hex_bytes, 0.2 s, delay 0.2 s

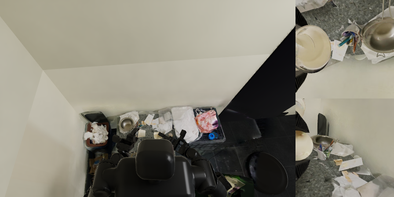R 118 1336 466, -72 37 59, 44 90 -2, 48. L -70 1288 464, 38 64 67, 11 -75 65, 69. Camera 1495, 1 85 52, 100 -1 0

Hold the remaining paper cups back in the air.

83A8A87A76A48006CA8F18057FE7FF7FF8017FF574
